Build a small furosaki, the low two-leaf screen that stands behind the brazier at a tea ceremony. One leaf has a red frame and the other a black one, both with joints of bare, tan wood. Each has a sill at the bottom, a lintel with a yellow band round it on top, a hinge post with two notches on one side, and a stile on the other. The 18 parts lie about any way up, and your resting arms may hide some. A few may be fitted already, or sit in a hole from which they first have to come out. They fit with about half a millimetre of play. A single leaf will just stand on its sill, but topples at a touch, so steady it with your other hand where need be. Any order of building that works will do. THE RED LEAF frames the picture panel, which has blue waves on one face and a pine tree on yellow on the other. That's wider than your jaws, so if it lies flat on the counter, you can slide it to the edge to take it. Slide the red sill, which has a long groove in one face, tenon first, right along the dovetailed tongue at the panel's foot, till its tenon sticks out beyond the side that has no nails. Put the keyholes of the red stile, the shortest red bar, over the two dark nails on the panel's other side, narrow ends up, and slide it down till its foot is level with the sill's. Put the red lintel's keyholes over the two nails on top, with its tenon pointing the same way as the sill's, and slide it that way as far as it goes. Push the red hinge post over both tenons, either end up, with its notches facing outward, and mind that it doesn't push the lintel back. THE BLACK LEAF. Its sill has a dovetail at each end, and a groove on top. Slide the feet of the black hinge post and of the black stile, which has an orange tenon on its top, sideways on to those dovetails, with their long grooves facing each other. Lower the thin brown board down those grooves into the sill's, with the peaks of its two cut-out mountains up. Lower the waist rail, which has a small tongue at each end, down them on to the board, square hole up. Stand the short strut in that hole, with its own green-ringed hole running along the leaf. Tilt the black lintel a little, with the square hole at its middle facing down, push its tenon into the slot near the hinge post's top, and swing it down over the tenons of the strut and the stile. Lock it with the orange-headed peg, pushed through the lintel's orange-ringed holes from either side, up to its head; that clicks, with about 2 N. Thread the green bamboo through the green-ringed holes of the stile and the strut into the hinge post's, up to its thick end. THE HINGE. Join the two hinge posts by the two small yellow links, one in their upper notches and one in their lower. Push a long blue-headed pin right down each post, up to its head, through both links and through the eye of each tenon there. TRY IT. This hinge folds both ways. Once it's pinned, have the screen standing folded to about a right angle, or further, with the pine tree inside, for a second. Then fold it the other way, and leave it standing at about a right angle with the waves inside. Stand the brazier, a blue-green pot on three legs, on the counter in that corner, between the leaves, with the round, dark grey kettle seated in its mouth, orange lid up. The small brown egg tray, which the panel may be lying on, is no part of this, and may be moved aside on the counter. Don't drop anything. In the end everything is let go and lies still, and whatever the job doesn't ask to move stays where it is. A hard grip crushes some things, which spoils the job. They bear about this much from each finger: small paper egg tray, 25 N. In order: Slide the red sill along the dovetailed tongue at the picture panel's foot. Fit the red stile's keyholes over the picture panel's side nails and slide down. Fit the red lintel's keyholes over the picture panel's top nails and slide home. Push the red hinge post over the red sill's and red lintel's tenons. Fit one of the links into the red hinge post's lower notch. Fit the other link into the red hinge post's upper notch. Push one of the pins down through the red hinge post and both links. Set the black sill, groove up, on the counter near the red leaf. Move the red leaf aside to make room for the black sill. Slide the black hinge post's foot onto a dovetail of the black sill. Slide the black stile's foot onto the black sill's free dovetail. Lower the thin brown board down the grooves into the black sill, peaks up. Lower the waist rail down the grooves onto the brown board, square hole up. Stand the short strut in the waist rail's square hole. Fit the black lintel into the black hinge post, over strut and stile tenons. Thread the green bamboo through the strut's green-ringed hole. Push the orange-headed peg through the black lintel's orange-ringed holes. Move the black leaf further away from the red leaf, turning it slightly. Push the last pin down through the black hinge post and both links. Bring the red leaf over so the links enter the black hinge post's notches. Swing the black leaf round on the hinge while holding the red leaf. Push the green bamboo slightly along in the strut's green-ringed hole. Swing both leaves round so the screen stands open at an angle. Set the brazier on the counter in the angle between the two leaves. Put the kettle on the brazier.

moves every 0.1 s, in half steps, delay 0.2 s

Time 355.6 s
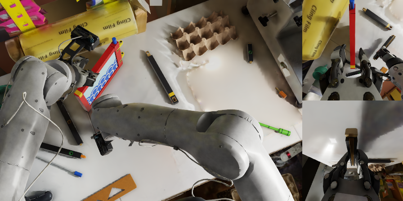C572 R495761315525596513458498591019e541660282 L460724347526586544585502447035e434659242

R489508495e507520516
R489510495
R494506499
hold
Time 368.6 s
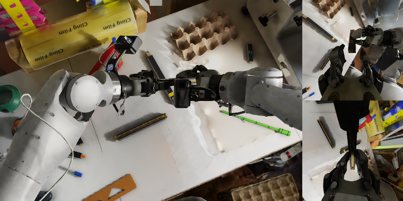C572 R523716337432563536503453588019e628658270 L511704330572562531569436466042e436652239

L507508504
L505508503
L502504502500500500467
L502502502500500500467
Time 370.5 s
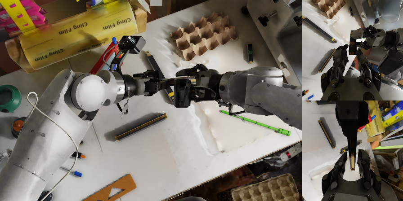C572 R523716337431563535503454589032e629659269 L512705331572562531569436466024e437653240

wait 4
R514488493
R528474486
R534464485
R534464485
R519476490
R505490497
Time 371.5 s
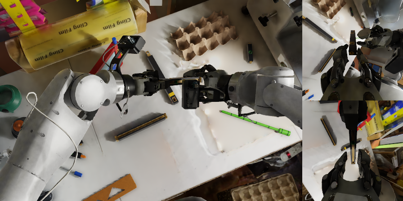C572 R529712334432564535502454589032e633661265 L512705331572562531569436466024e437653240

hold
hold
hold
hold
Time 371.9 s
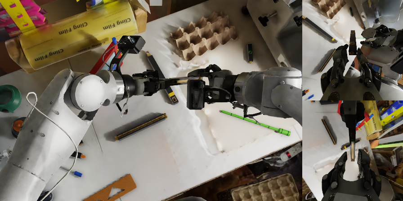C572 R530710334431564535503454589032e635662263 L512705331572562531569436466024e437653240

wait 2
L496506499497498503490e500498500
L483518494489492512490e505492497
L466530488482486525490e511482494
L451536481474480533490e521472490
L438534474471474537490e525468489
L431526468471468539490e526466485
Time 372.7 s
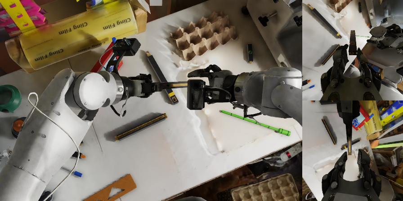C572 R530710334431564535503454589032e635663263 L506710329561574529579443479024e439651239

L434516463472468535490e524468485
L445506463475472529490e523474487
L455502470481476522490e519480490
L475498482489484514490e513486495
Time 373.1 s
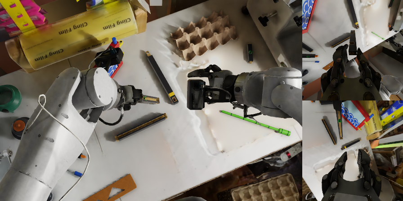C572 R530710333431564535503454589032e635663263 L492715323534592521593464510024e443644237

L491500494497494505490e507494497
hold
hold
hold
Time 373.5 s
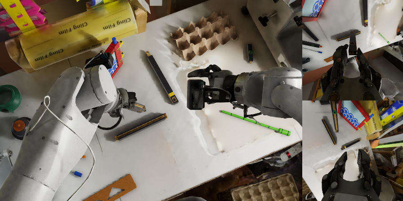C572 R530710333431564535503454589032e635663263 L488715319524595518594472521024e446642236

hold
L466538486487488513490e512504509
L399598457465466539490e534512524
L382604449461462545490e537516527
L435556471480480524490e519510514
L483512494497496505490
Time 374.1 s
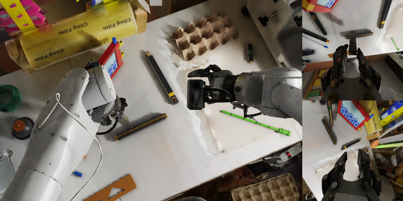C572 R530710333431564535503454589032e635663263 L476726314506600505592492537024e449643237

hold
hold
hold
hold
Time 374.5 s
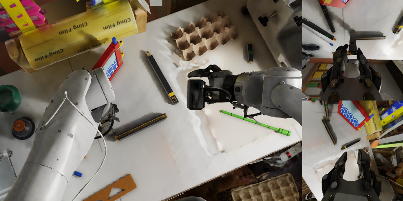C572 R530710333431564535503454589032e634662264 L471731312500600500591500542024e451644239

R489526494496496491508
R478554487490490481508
R473570484487486475505
R472570486487488475500
R472570486485488474500
R472570486485486474500
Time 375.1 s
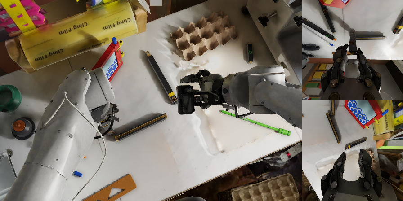C572 R526719331438574526492460591039e627656269 L470731312500600500591500542024e451644239

R472570486487486475500
R471570483487488477500
R471570483485488476500
R472570486485486474500
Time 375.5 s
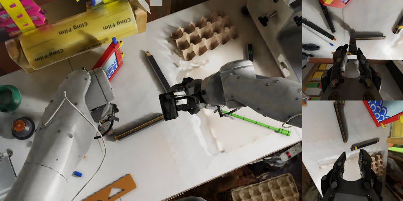C572 R521733328449585513477472593039e612650278 L470731312500600500591500542024e451644239

R474564488489486477500
R478554489490490481500
R482544490491492484500
R489526495496494491500
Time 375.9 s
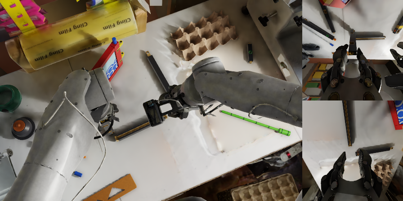C572 R516745325463593500466486593039e596650285 L470731312500600500591500542024e451644239

R489520495497496493500
R489520495495496493500
R489522494495496493500
R493518496497496493500
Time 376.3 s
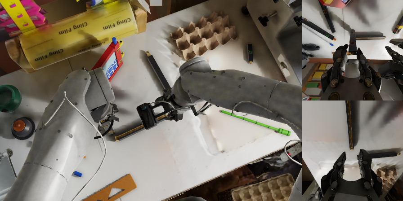C572 R513751324469595495462492592039e589651289 L470731312500600500591500542024e451644239

R493516496497496495500
R490514498497498495500
R493514496
R493512496499496496500
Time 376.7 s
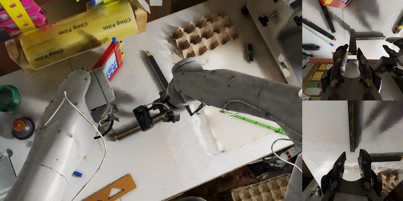C572 R512754323473596492459496591039e584653290 L470731312500600500591500542024e451644239

R495510497
R494506499
hold
hold
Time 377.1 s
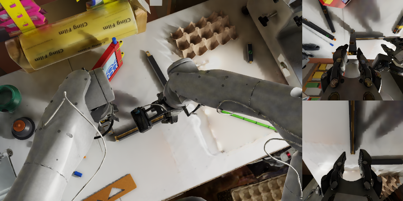C572 R511756322476597491458498591039e581654291 L470731312500600500591500542024e451644239

hold
R494516501
R492528498
R493532494
R493524496498500498500
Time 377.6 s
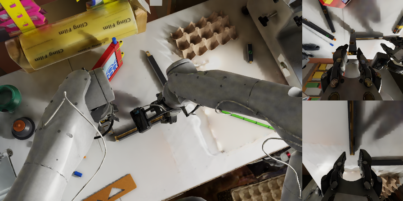C572 R511758323476597491458498591039e581655292 L470731312500600500591500542024e451644239

R496514499
R496512499
R497512497
R497514497
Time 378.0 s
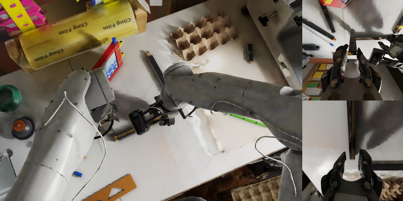C572 R510763322477597491458499591039e578657293 L470731312500600500591500542024e451644239

R495514497
R495514497
R495510497
R496506499500500502467
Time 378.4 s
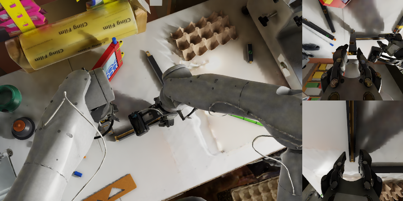C572 R509765322477597491458499591039e578658294 L470731312500600500591500542024e451644239

R498502500500500502467
R500500500500500500479
R500500500500500500488
R500500500500500500488
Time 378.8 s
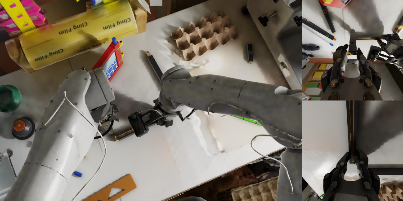C572 R509766322477597491458499591019e577659294 L470731312500600500591500542024e451644239

R500500500500500500488
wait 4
L502500498
L503500495
L506500493
L506502491
L506502491
L504500491
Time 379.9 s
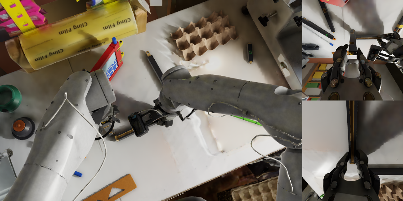C572 R509766322477597491458499591019e577659294 L471731311500600501591500542024e451643239

L503500495e511492496
Le513494499
hold
hold
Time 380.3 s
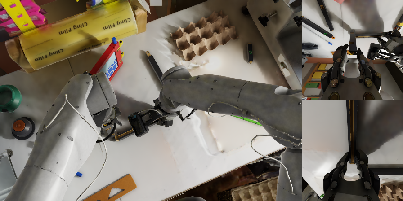C572 R509766322477597491458499591019e577659294 L472731310500600501591499542024e451642238

hold
hold
L500502498500502502490
hold
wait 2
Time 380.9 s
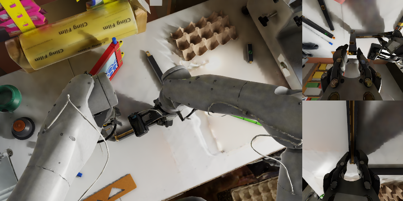C572 R509766322477597491458499591019e577659294 L472731309499600500591500542024e452642238

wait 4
L501500496
L504500493
L504500493
L506500493
L506500491
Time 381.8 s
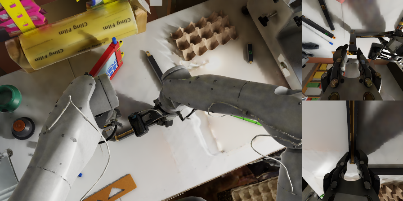C572 R509766322477597491458499591019e577659294 L472731309499600501591501541024e452641237

L506500489e510490494
L506500491e511492494
hold
hold
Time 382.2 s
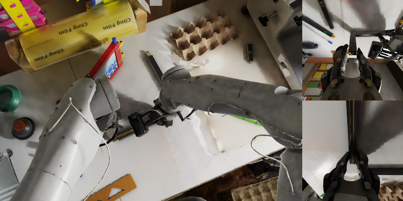C572 R509766322477597491458499591019e577659294 L473731307499600500591501541024e453640236

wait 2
L501500496
L503500495
L504500493
L504500491
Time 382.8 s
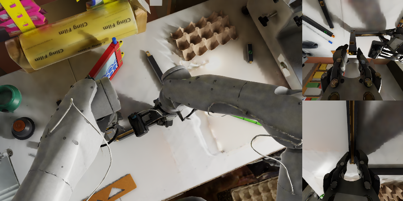C572 R509766322477597491458499591019e577659294 L473731307499600501591501541024e453639236

L505500489
L505500489
L504500493
L503500497e508496500
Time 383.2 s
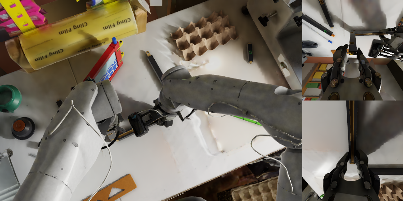C572 R509766322477597491458499591019e577659294 L474731305499600501591501541024e453639235

Le508498500
hold
hold
hold
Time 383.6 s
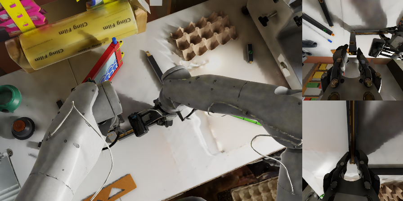C572 R509766322477597491458499591019e577659294 L474731305499600501591501541024e454638235

L500500498
L500500498498500500490
hold
hold
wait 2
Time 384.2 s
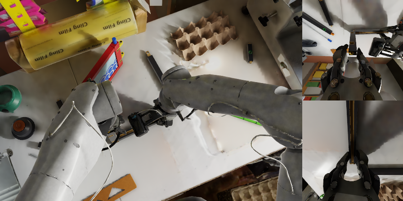C572 R509766322477597491458499591019e577659294 L474731304499600500591501541024e454638235

hold
L500502502
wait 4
L500500500500500500514
L500500500500500500510
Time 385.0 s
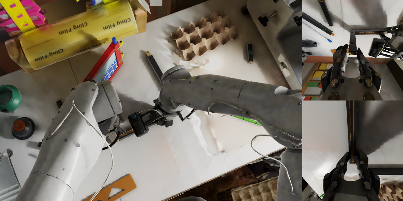C572 R509766322477597491458498591019e577659294 L474731305499600500591501541024e454638235

L500500500500500500507
hold
hold
hold
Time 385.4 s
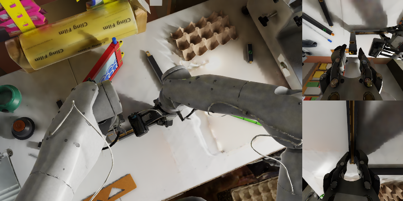C572 R509766322477597491458498591019e577659294 L474731305499600500591501541033e454638235

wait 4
L500488500
L500476500
L499468504
L499474504
L500474502502500500507
L500472500502500500507
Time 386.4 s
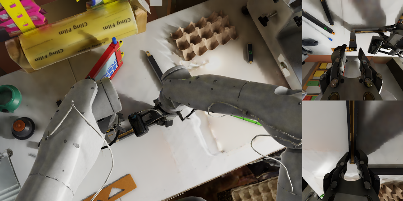C572 R509766322477597491458498591019e577659294 L474727305499600499591501541033e455637234

L500468502502500500505
L499474504
L499486504
L498496502
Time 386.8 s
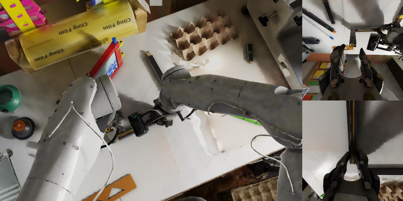C572 R509766322477597491458498591019e577659294 L474722305499600500591501541039e455636232

hold
hold
L496500501502498500500e501498496
L485506503506490499500e496492491
L467514501511478498500e490488481
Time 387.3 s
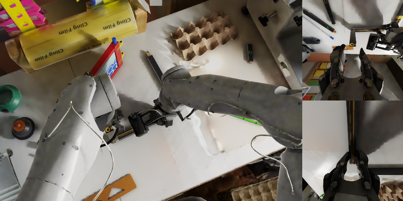C572 R509766322477597491458498591019e577659294 L474721305499600500591501542039e455635232

L445518498513466497500e485482474
L430520493513460499500e482482469
L418522484512456503500e481482467
L416524473510454502500e483482467
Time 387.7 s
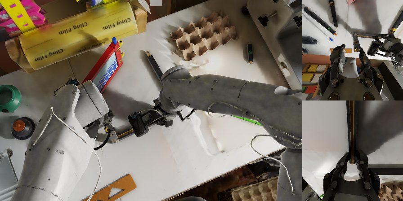C572 R509766322477597491458498591019e577659294 L467725306500600508582495557039e454633228

L419520468507458504500e485484468
L433516469505466505500e487486475
L460510477503478503500e492492482
L484504488500492500500e496496491
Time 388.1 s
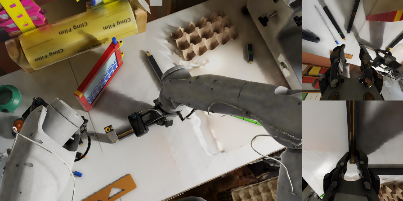C572 R509766322477597491458498591019e577659294 L451729301494599515561492579039e450630223

L495498497
hold
hold
hold
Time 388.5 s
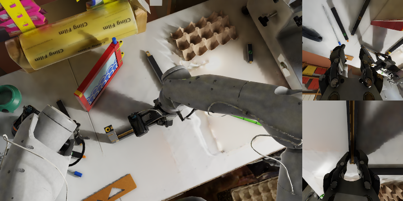C572 R509766322477597491458498591019e577659294 L447730299493599515556492582039e450629221

L496506501500496500500e500502502
L489526506502490502500e499508514
L478554507501482504500e498518528
L469576501498476508500e497528540
L461588493497472512500e498534547
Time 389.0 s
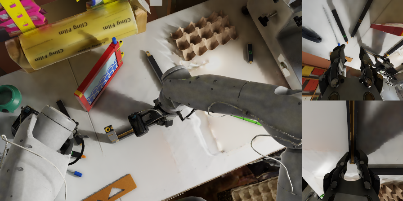C572 R509766322477597491458498591019e577659294 L445733301491598516552491585039e449630223

L456590484495472513500e498538547
L459584474493474513500e499536543
L467568474492480510500e501532535
L480542479494488507500e501520523
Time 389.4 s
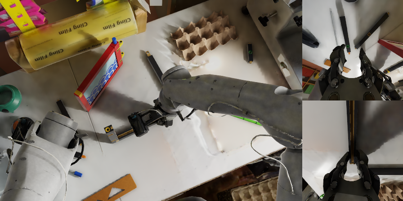C572 R509766322477597491458498591019e577659294 L437749300480597512534496594039e449636231

L492518490497494503500e500508508
L498506498
hold
hold
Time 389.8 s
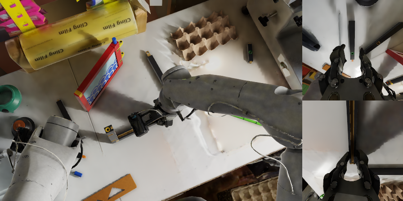C572 R509766322477597491458498591019e577659294 L433756297475596507526500596039e449640235

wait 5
L500508500
L498514500
L496518499
L496516501
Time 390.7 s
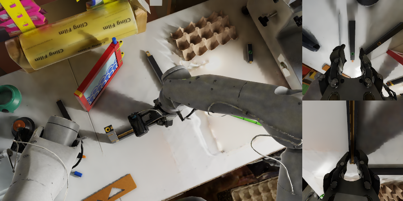C572 R509766322477597491458499591019e577659294 L433757297475596507526500596039e449640235

L494514501e512506509
L496512501e514504509
L494512499
L496510499
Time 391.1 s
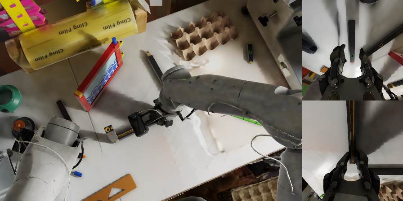C572 R509766322477597491458499591019e577659294 L433760297475597507526500596039e449642237

L496510499
L496508499
L496508499
L496510501
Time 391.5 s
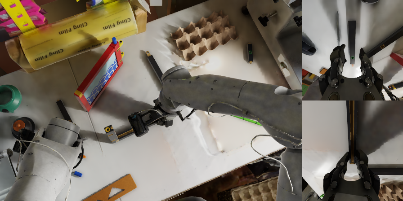C572 R509766322477597491458499591019e577659294 L432762297475597507526500596039e450643238

L496510501
L494510501e509504506
L494508501e511504506
L496508499
